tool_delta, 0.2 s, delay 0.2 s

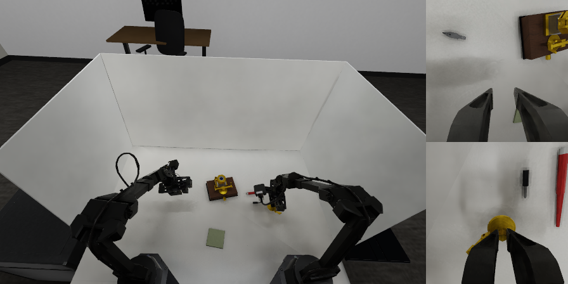R 321 870 426, 1 100 -2, 4 2 100, 11. L -113 799 445, 34 92 18, 94 -35 1, 27. Camera 943, 2 72 70, 100 -3 0

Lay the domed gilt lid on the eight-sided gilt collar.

R502505495498501500489 L500500500500500500499
